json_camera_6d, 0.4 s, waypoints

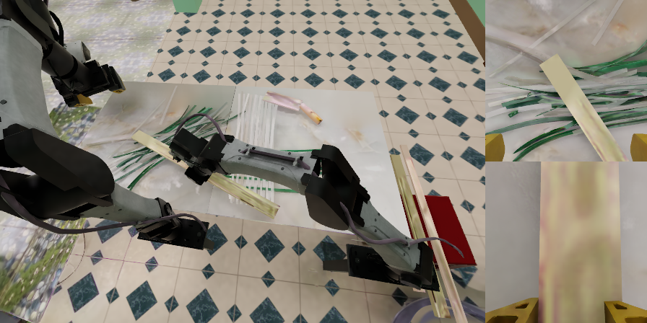R -146 32 646, -36 20 91, 51 -77 37, 32. L -370 -177 508, -12 8 99, 90 -41 14, 70. Camera 619, -7 -48 -88
{"right": {"position": [-0.146, 0.032, 0.646], "rotation": [-0.779, -0.601, -0.177, 0.512, -0.773, 0.374], "gripper": 0.032}, "left": {"position": [-0.370, -0.177, 0.508], "rotation": [-0.417, -0.908, 0.026, 0.901, -0.410, 0.145], "gripper": 0.070}}

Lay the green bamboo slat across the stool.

{"right": {"position": [-0.146, -0.004, 0.605], "rotation": [-0.763, -0.612, -0.208, 0.517, -0.771, 0.372], "gripper": 0.000}, "left": {"position": [-0.369, -0.177, 0.508], "rotation": [-0.417, -0.909, 0.025, 0.901, -0.409, 0.145], "gripper": 0.070}}
